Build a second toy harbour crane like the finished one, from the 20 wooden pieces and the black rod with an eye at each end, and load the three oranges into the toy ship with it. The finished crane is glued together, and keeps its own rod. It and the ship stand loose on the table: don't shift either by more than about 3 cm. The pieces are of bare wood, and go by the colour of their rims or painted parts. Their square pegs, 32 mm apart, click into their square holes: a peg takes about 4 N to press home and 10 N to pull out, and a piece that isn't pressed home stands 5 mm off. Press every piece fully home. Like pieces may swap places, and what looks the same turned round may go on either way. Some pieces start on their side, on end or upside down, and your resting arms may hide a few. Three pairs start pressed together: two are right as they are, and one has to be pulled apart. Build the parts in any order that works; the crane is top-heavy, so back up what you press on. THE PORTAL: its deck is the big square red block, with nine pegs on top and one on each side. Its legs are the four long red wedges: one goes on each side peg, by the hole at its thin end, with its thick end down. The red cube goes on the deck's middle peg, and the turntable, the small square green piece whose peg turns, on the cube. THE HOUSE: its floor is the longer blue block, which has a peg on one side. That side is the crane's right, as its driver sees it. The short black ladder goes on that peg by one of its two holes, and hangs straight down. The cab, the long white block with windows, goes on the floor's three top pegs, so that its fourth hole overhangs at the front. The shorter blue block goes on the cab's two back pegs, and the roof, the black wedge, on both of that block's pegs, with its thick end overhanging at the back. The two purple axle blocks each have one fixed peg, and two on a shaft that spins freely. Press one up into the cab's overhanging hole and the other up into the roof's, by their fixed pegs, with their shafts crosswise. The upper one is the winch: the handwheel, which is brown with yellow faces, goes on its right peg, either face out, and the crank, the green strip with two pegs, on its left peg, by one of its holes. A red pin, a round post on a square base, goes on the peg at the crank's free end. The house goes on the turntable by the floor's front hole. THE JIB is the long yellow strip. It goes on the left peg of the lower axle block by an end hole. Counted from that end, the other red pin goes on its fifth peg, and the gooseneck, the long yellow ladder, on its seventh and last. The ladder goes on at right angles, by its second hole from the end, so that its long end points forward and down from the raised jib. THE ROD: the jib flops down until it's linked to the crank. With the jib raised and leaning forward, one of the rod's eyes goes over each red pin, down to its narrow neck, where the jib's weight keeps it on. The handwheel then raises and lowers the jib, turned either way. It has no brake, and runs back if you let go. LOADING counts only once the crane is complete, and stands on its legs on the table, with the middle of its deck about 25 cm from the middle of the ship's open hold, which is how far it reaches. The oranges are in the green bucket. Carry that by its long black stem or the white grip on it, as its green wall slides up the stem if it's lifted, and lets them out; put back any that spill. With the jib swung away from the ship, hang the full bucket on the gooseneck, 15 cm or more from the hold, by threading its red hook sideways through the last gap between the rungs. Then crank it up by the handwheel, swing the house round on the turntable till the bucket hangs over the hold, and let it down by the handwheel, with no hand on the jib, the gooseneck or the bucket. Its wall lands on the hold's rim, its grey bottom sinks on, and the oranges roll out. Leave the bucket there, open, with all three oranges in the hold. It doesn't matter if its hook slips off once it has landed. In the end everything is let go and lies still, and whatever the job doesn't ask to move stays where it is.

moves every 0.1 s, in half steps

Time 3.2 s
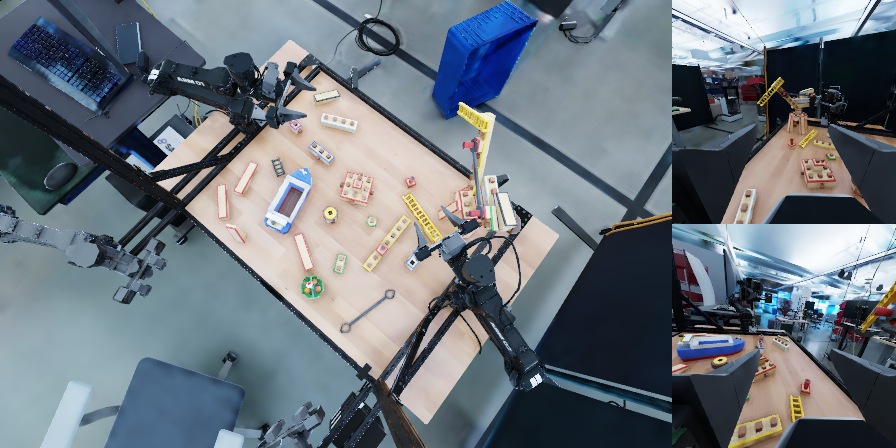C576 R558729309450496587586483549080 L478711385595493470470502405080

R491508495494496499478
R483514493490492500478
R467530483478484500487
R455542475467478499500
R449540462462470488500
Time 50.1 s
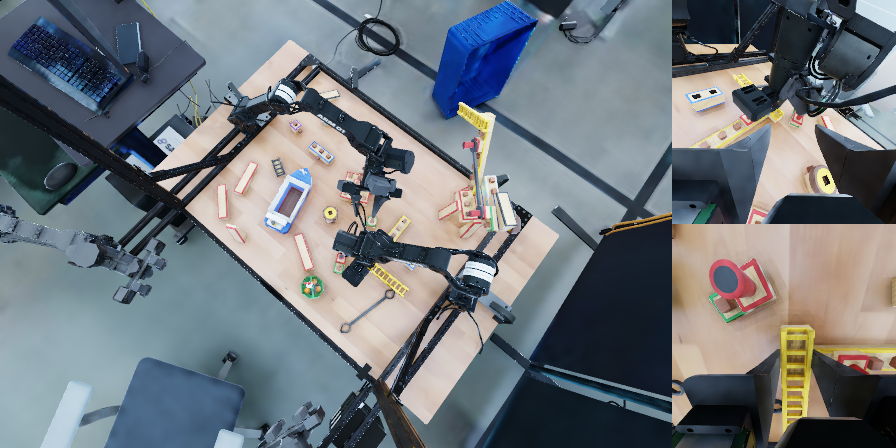C576 R518776283500600500564501577031 L516747312485549414405468498049

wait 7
R500502500500500498519 L509502517502496502500
R500502500500500498519 L520504533504492501500
R500498500500500498517 L537508569509482503500
R498488500 L550512593511476504500
R499466504500504500500 L553514613511472508500
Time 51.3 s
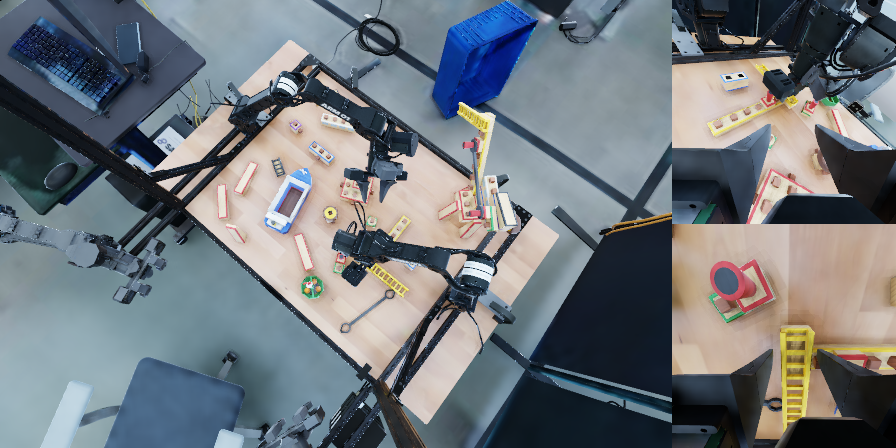C576 R518775283501600499564500577049 L524749327495553416407466484049

R497448509498508500500 L549514618511472508500
R497438531494528499500 L540514623511472508500
R500438549489548498500 L537514626512472510500
R503460570485568496500 L526514623510472511500
R506484584483580495500 L521510618509474509500
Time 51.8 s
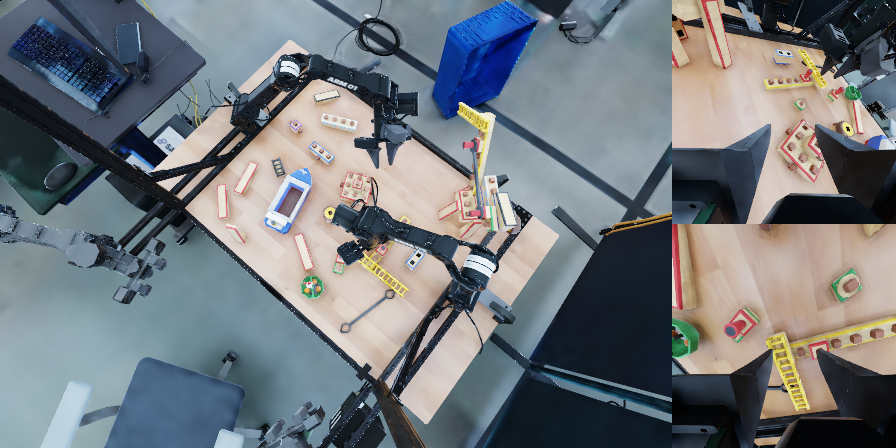C576 R519763294501600491588503548049 L533752358510561422418461459049

R513506593481586495500 L510508588507480507500
R517514594481586495500 L506504560505486505500
R523522590481582495500 L502502524503494504500
R528522587483578495500 L501500508
R524516563487556496500
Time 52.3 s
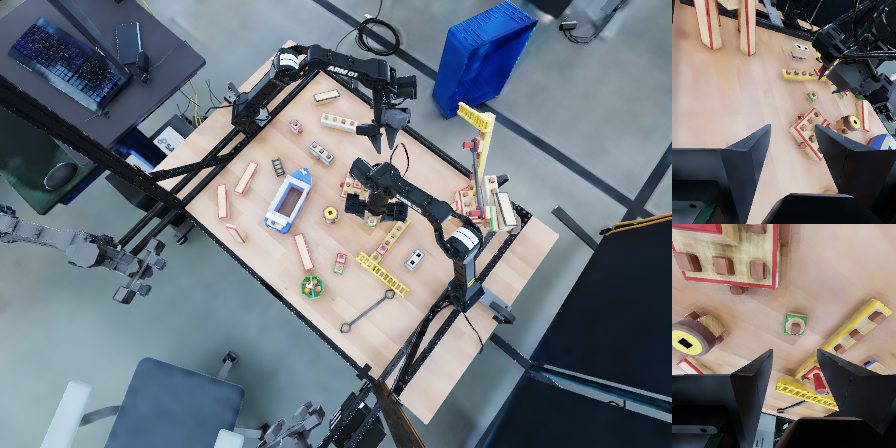C576 R524767317494597478598501479049 L534753369514564425422460451049

R517512544491538497500
R507506519496518499500
R503502506498506500500
hold
hold
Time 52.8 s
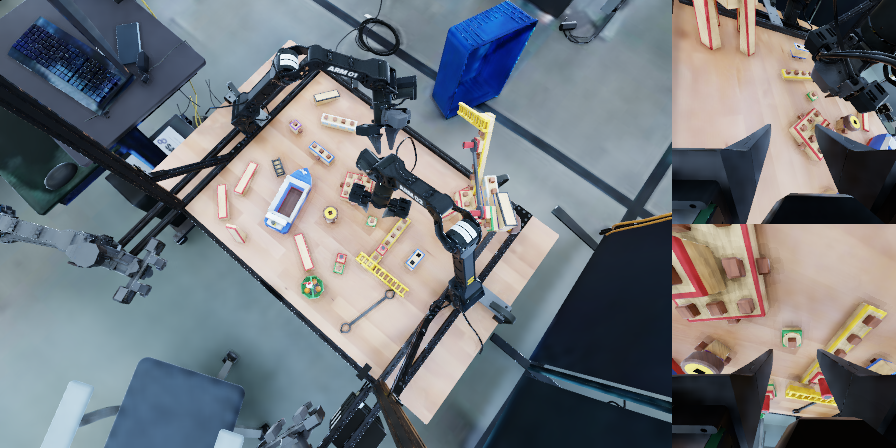C576 R526768320492597476594500467049 L534753368514564425422460451049

hold
hold
R498512498
R497522494
R496538488
R493550485
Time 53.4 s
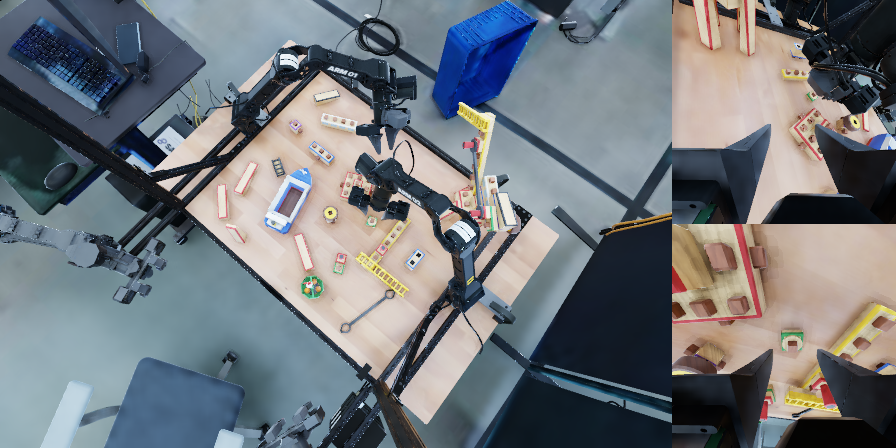C576 R525773319492597476595499468049 L534753368514564425422460451049

R494548487
R494542489
R497528494
R499516496
R500506498
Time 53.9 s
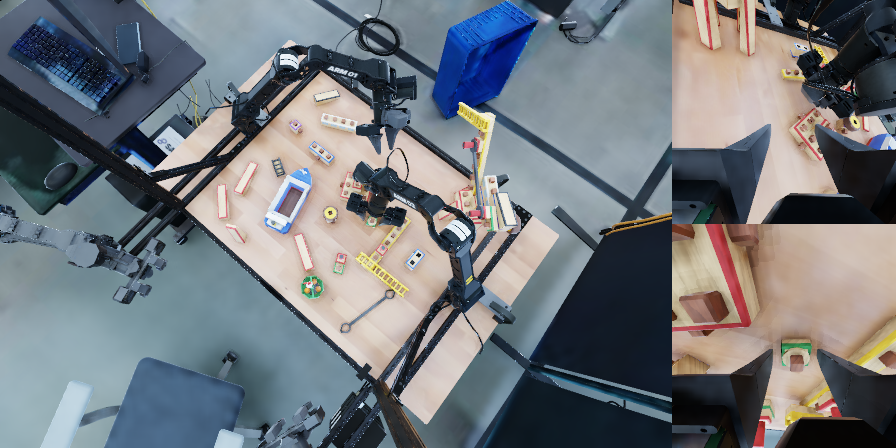C576 R525781317492597476595500468049 L534753368514564425422460451049

hold
hold
hold
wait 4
R500500502498500500460 L506490509501498496500
R498500502498500500460 L511480520503494491500
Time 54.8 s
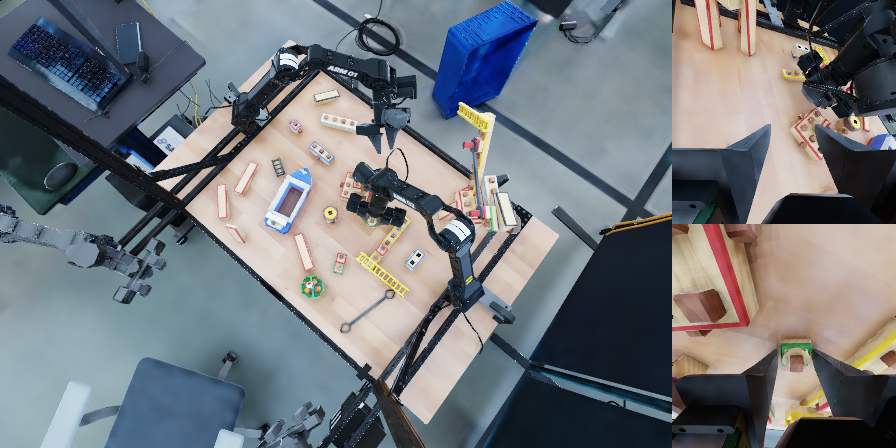C576 R524781317492597476594500467034 L534752370516565425422461450049

R500500500500500500463 L524458539505490483500
R500500500500500500470 L533446553509486478500
R500496500500500500470 L534436561510482474500
R500492502500500500470 L530434560510482474500
R500476502500504500490 L521450545507488483500
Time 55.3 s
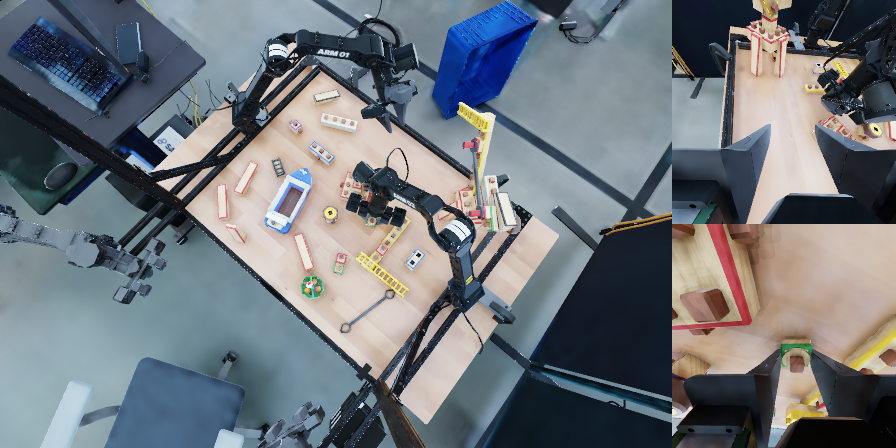C576 R524780317492597475594500467031 L542738383537565433424480438049

R497458507500506500490 L513466532504492489500
R487442522504528497490 L506484513501496494500
R481436535505548495490 L501494504
R475438549505570495490
R474444555505580495490
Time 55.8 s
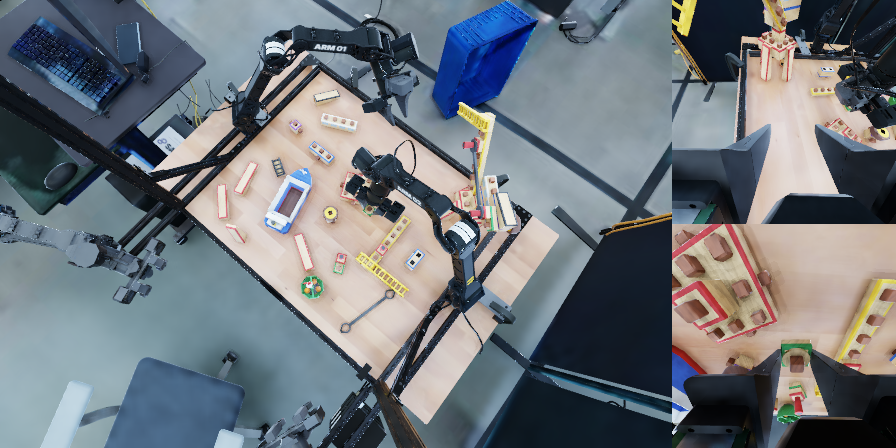C576 R520766325487598483576499435031 L543735385541564435424484436049

R473454559504586497490
R475462559504586497490
R475472559500586502490
R475476559501586506490
R478486554499582508490
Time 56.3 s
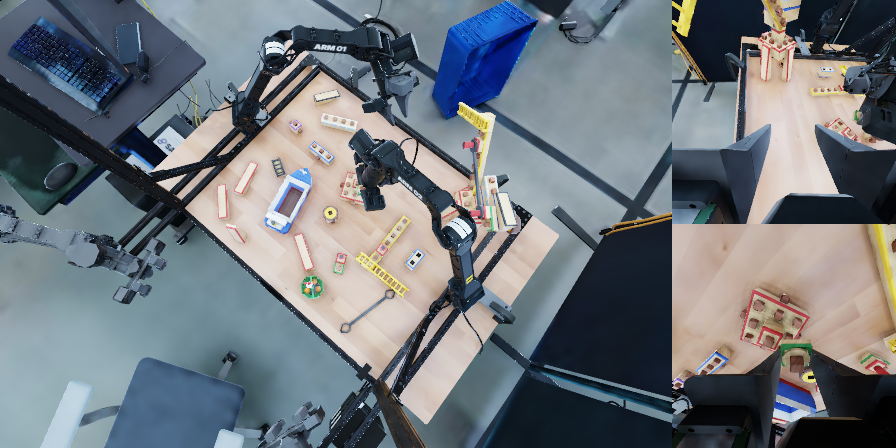C576 R514758339479598498511500401031 L543735385541564435424484436049

R482494554499578508490
R488500538497558507490
R490500526497540507490
R494500513499518504490
R499502504
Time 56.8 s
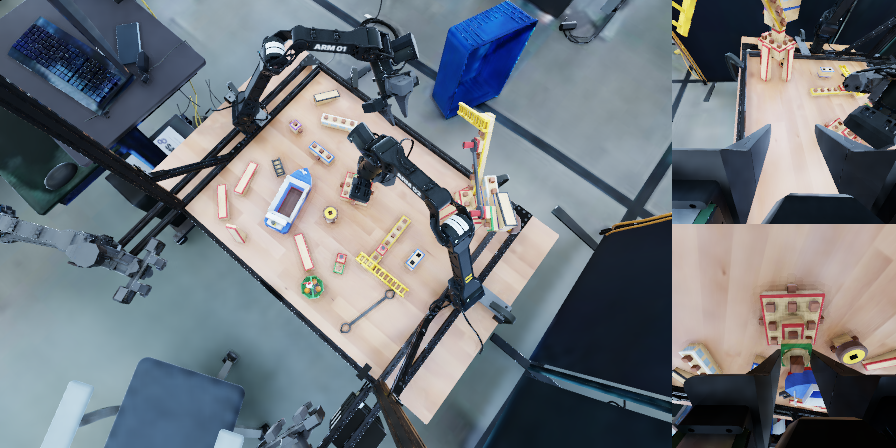C576 R512758346475597506473499404031 L543735385541564435424484436049

hold
hold
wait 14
R500504500
R500508502
R502516502
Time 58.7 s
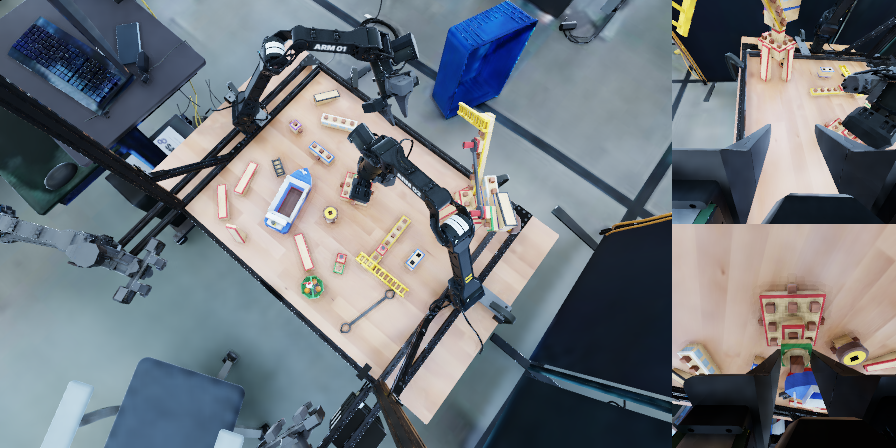C576 R512759346475597506473499404031 L543735385541564435424484436049

R500520502
R500518500
R500514500
R500512500
R500512500
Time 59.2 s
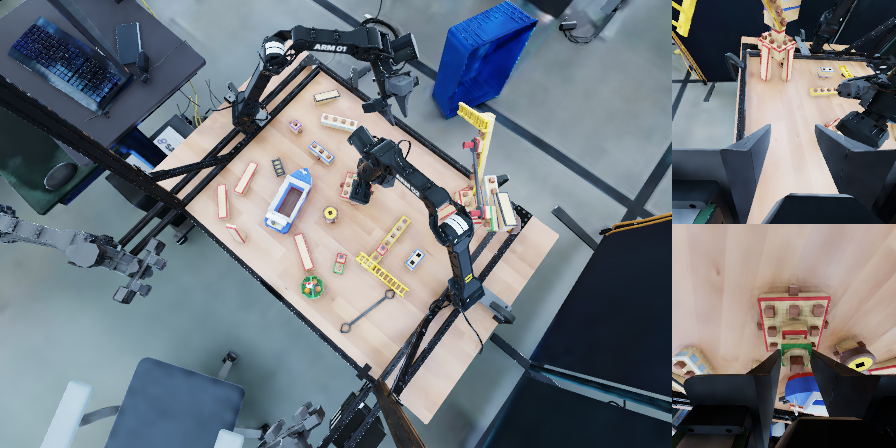C576 R512763347475597506473499404031 L543735385541564435424484436049

R500510500
R500506498
hold
hold
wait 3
R502504500
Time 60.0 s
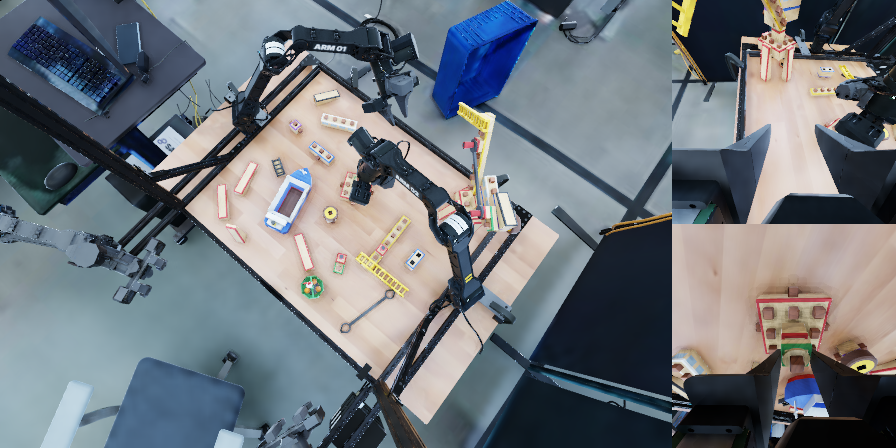C576 R512764346475597506473499404031 L543735385541564435424484436049

R502504500
R500508500
R500510500
R502514498
R502516498
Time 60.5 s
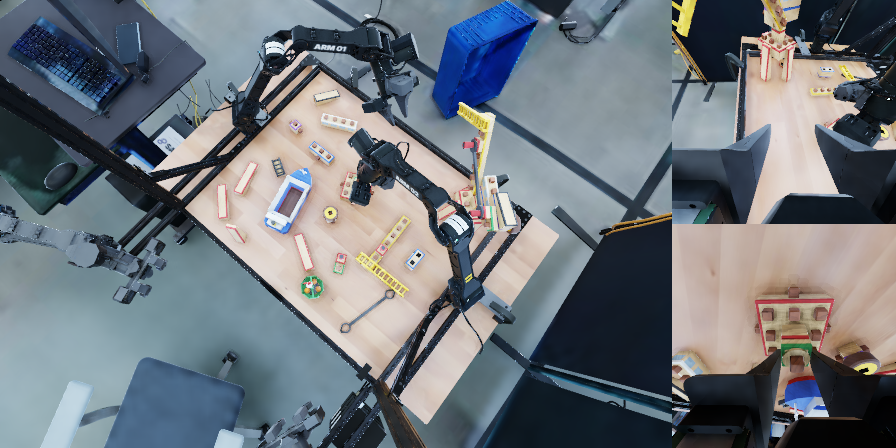C576 R512765346475597506473499404031 L543735385541564435424484436049

R502514498
R502510498
R502510498
R502510498
R502508498
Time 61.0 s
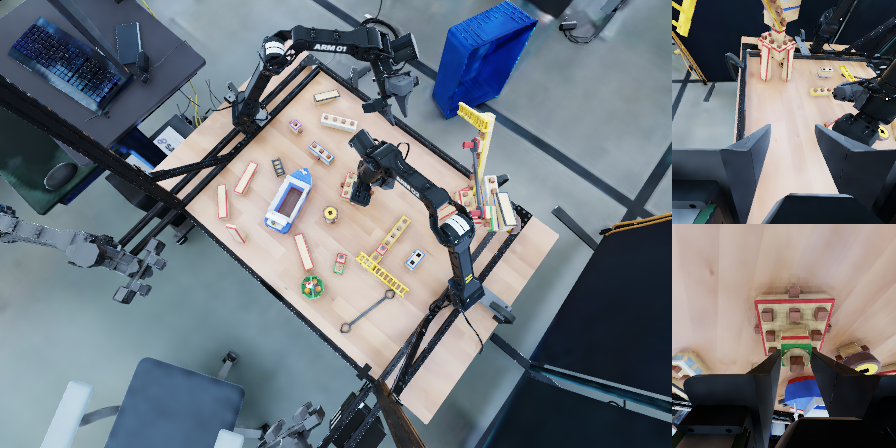C576 R512765346474596507473499404031 L543735385541564435424484436049

R502510498
R502508498
R502508498
R502508498
R502510498
R502508498
R502508498
R502508498
R502508498
R502508498
R500504500 L493516507505494507500
R498500500 L485530510508490515500
L467562522517480530500
L451582532525472541500
L434590541532468546500
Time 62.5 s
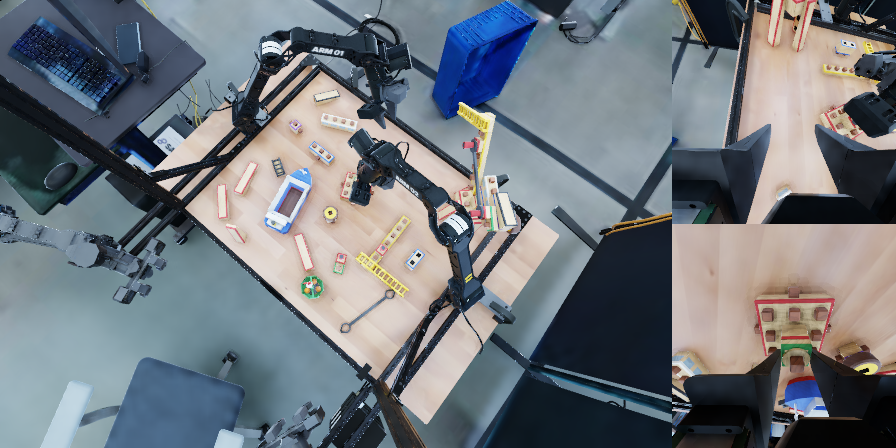C576 R512765346474597506473499404031 L535748390534580451439479423049

L424588547534466545500
L415580550537468543500
L409572553539468542500
L409558553538472536500
L411550553538476534500
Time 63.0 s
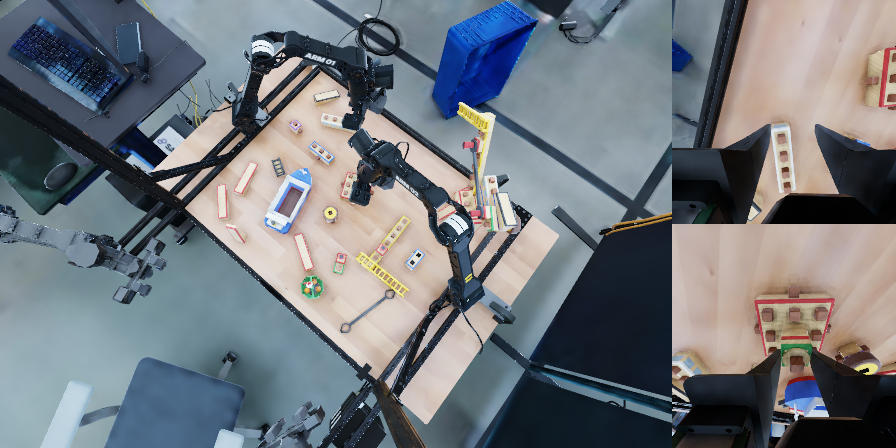C576 R512765346474597506473499404031 L513765403509599487468491406049

L434534541530484523500
L452520530523488515500
L478506512509494507500
L494502503
hold
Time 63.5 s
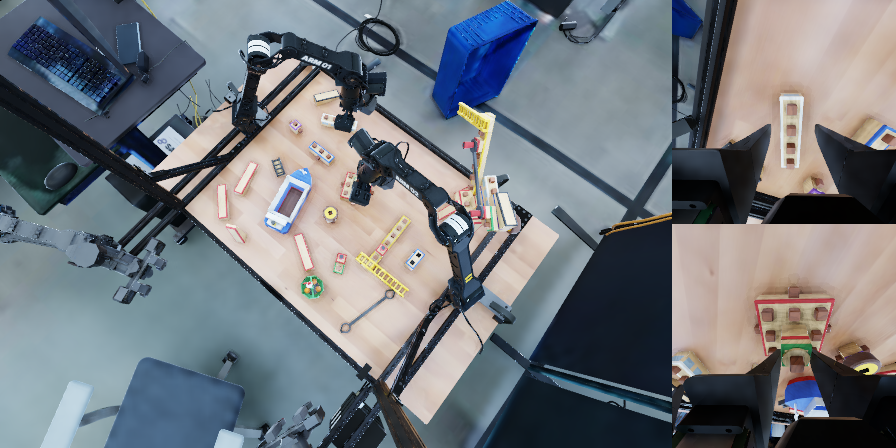C576 R512765346474597506473499404031 L504768408500600500475500403049

hold
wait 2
L500510500
L502522502
L502540502
L502552502500502500500
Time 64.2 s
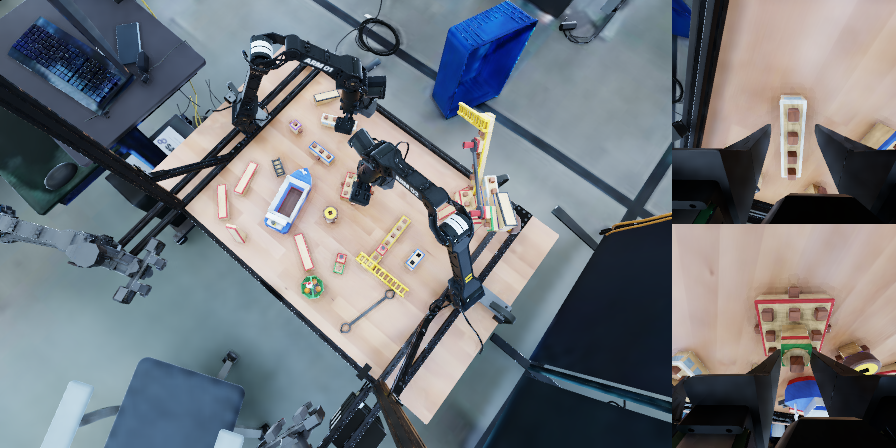C576 R512765346475597506473499404031 L505774408500600500475500403049

L502550500
L502542500
L502528500
L500518500
L500508500
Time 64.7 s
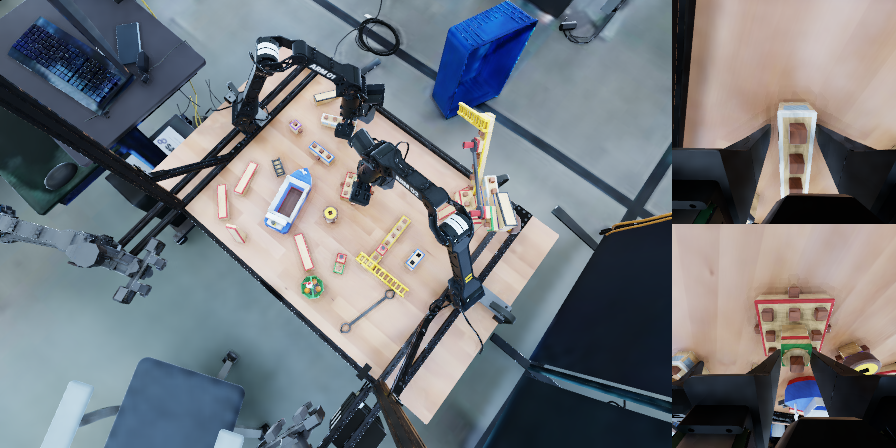C576 R512765346475597506473499404031 L505781408500600500474500403049

hold
hold
hold
L500500500500500500460
L500500500500500500460
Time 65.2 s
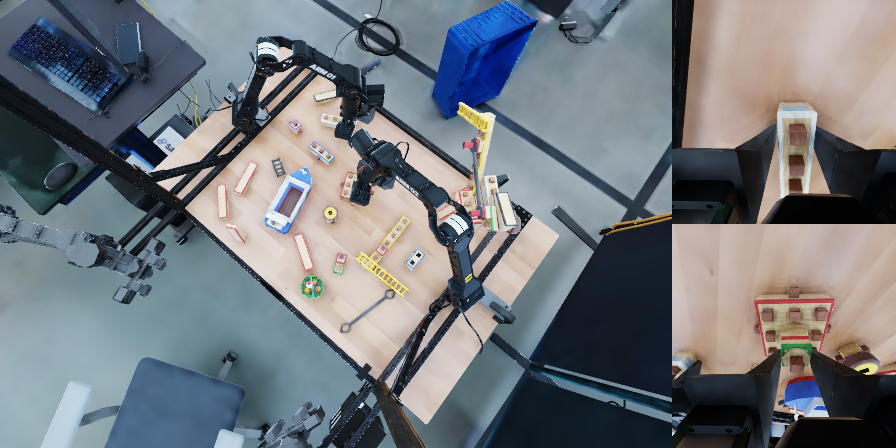C576 R512765346475597506473499404031 L505782408500600500474500404034

L500500500500500500464
L500500500500500500470
L500500500500500500470
L500500500500500500470
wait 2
L500496500
L500494500
L494476499500498500490
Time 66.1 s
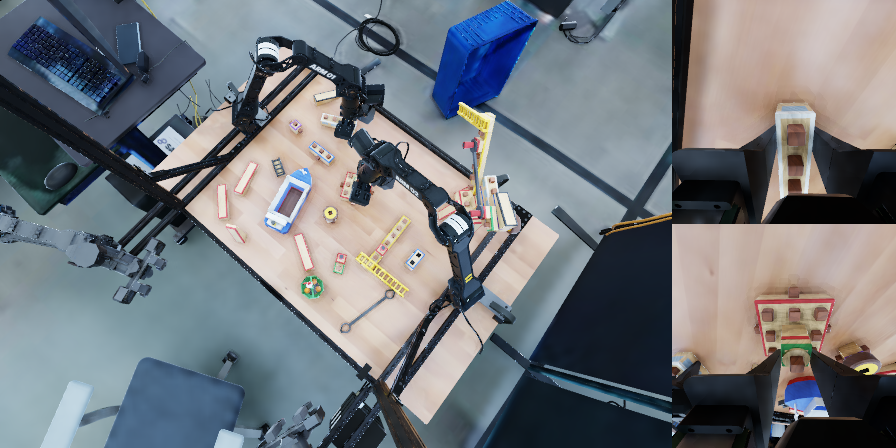C576 R512765346475597506473499404031 L505781408500600500474500404032

L489458498500494500490
L462444490500478500490
L434436482500462500490
L397446476498444500490
L376456475498432500490
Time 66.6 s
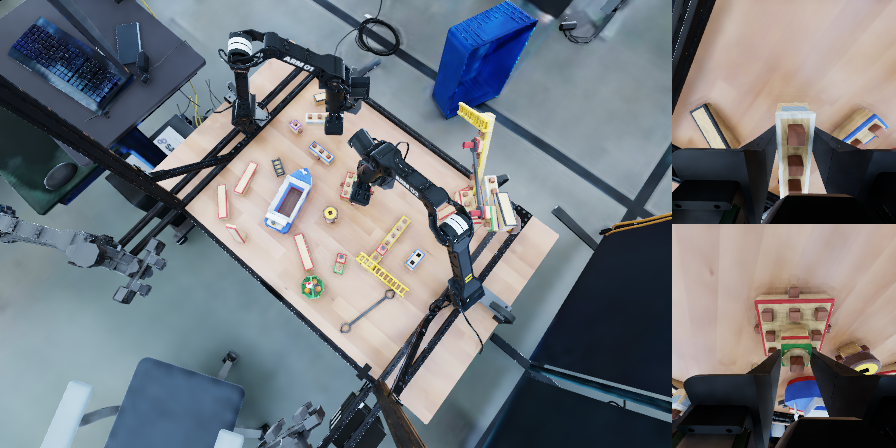C576 R512765346475597506473499404031 L489767404500600500504500400032

L365476477498426502490
L363486480498426502490
L368502487498428502490
L373512490498430502490
L406516495498448502490
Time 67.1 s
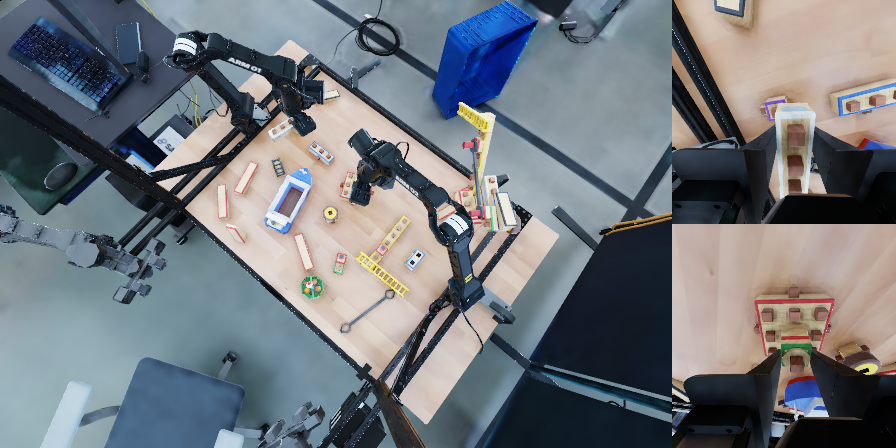C576 R512765346475597506473499404031 L457765400498600500561501421032

L437516498500466500490
L474508500500486498490
L492502499
hold
hold
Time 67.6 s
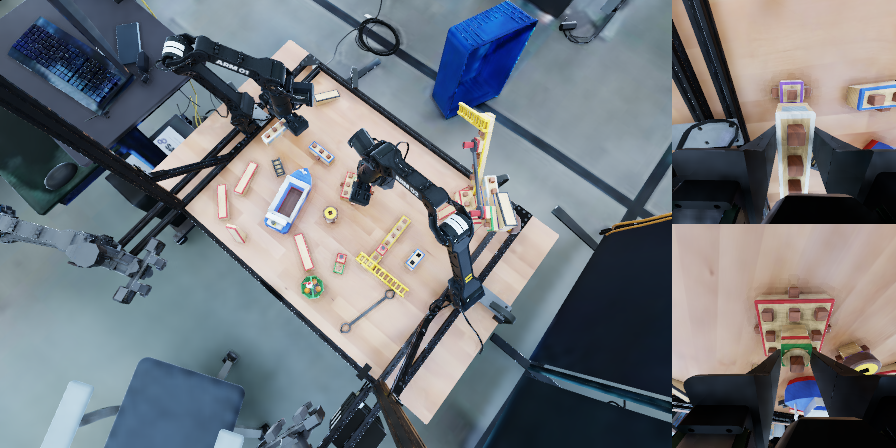C576 R512765346475597506473499404031 L451766400499600500569500428032

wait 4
L505502503
L509506509
L514510514500498500490
L517512518
L514512514
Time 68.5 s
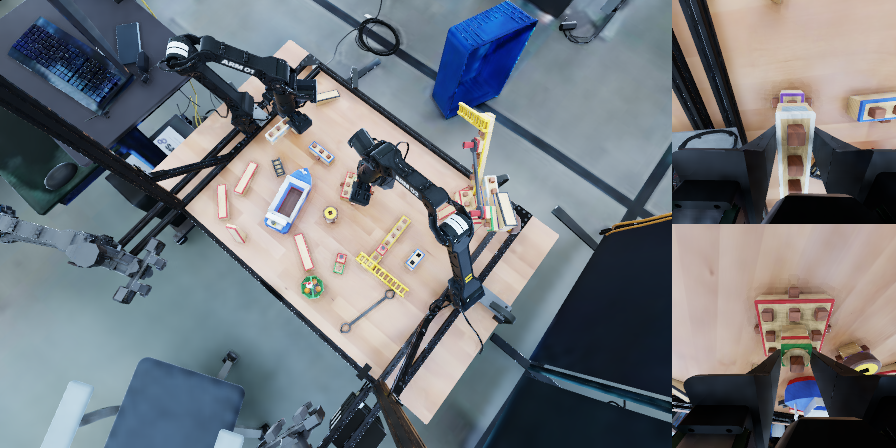C576 R512765346475597506473499404031 L454768403499600500570500428032

L509512509
L505510503
L500510500
L500510500
L498510500
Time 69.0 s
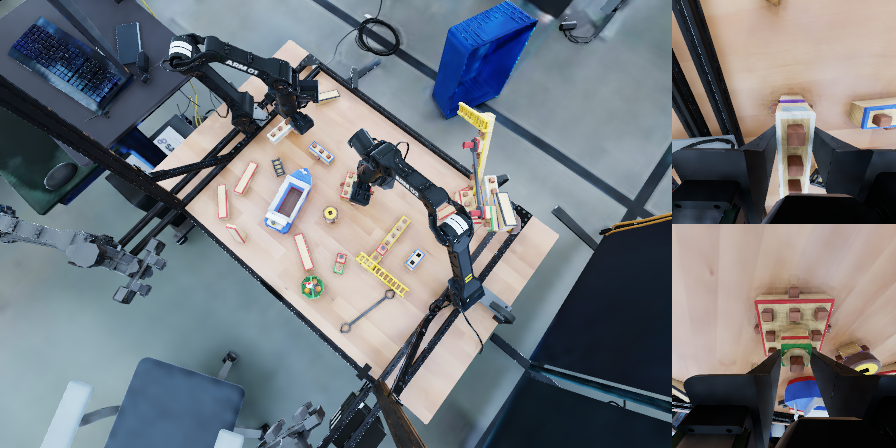C576 R512765346475597506473499404031 L455771403499600500570500428032

L500506500
L500506498
L498504500
hold
hold
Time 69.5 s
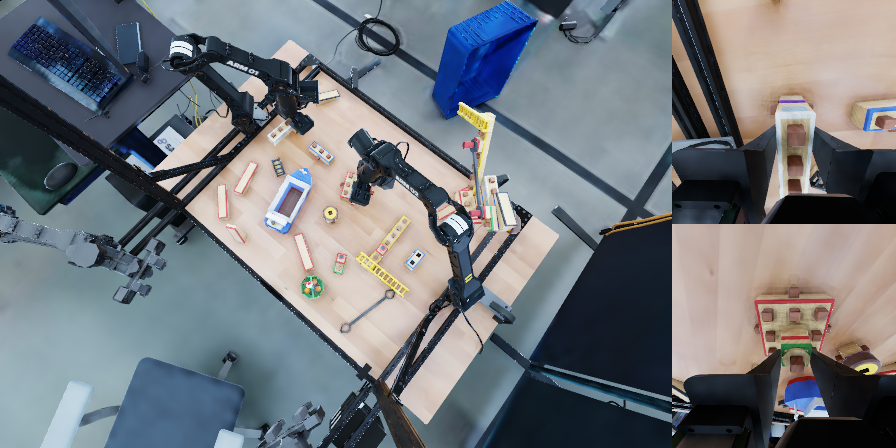C576 R512765346475597506473499404031 L455772403499600500570500428032

hold
L500502498
L500504500
L498510500
L498514500
L498512500
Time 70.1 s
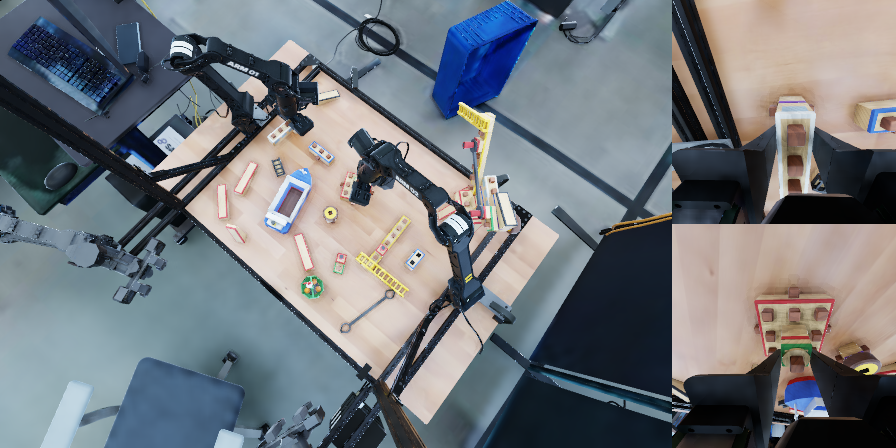C576 R512765346475597506473499404031 L455773403500600500570500428032

L500508500
L498504498
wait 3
L498504500
L498506500
L498506500
L498506498
L498504498
L498504500
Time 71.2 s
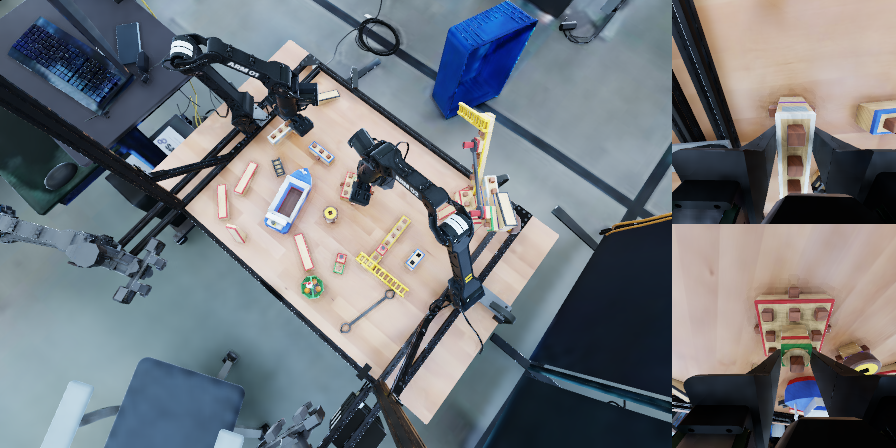C576 R512765346475597506473499404031 L455774403500600500570500428032

L498504500
L498504500
hold
L498504500
R502502500502500498520 L500498500
R500500500502500498520 L500494500
R502496500500500500517 L506476497500498500490
R502486502 L512460496498494498490
R503462506507502503500 L532454485488480490490
